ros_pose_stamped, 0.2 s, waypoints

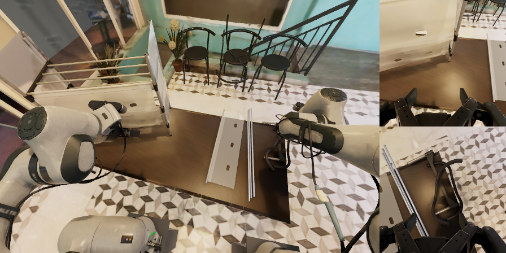R 528 -380 198, 13 -7 -99, -46 -89 0, 89. L 354 355 386, 49 -2 -87, -2 -100 1, 89. Camera 68 6 912, 54 15 -83, 16 -98 -7
right_pose: {position: {x: 0.5278, y: -0.3805, z: 0.1976}, orientation: {x: 0.968, y: -0.238, z: 0.071, w: 0.020}}
right_gripper: {position: 0.0892}
left_pose: {position: {x: 0.3545, y: 0.3548, z: 0.3858}, orientation: {x: 0.968, y: -0.010, z: 0.251, w: 0.005}}
left_gripper: {position: 0.0887}

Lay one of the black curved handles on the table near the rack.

right_pose: {position: {x: 0.5663, y: -0.3783, z: 0.1303}, orientation: {x: 0.956, y: -0.289, z: 0.042, w: 0.013}}
